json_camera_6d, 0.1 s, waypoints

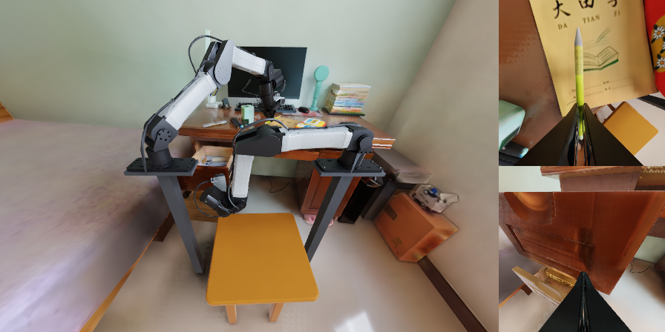R -152 104 747, -32 -35 88, 94 -19 27, 0. L 115 -254 831, 22 66 72, 69 41 -59, 9. Camera 307, 2 -83 -56
{"right": {"position": [-0.152, 0.104, 0.747], "rotation": [-0.077, -0.918, -0.388, 0.944, -0.192, 0.267], "gripper": 0.000}, "left": {"position": [0.115, -0.254, 0.831], "rotation": [0.686, -0.629, 0.366, 0.693, 0.409, -0.594], "gripper": 0.009}}

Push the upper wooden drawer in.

{"right": {"position": [-0.153, 0.104, 0.747], "rotation": [-0.077, -0.920, -0.383, 0.944, -0.191, 0.268], "gripper": 0.000}, "left": {"position": [0.116, -0.254, 0.829], "rotation": [0.681, -0.636, 0.363, 0.696, 0.408, -0.590], "gripper": 0.000}}
